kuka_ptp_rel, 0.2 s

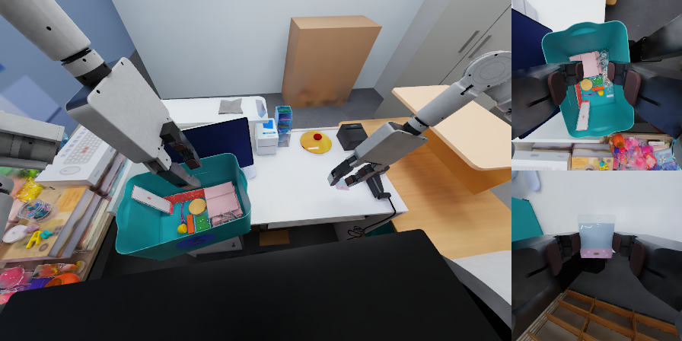R joints -30 15 45 -109 105 96 36, 364 -396 171, 1 33 -94, -6 -94 -34, 67. L joints -13 84 -41 -94 -109 116 -9, 352 128 352, -2 -24 -97, -100 3 1, 59. Torso joints 274. Base. Head -9 54. Camera 62 -10 751, 57 -8 -81, -14 -99 0

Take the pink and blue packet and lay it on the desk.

R: PTP_REL {A1 5.06, A2 6.36, A3 -6.74, A4 -3.64, A5 -10.81, A6 5.37, A7 8.54}
R: GRIP(66.5)
L: PTP_REL {A1 -2.31, A2 -0.52, A3 1.13, A4 -1.51, A5 -4.01, A6 4.49, A7 -2.82}
L: GRIP(58.5)
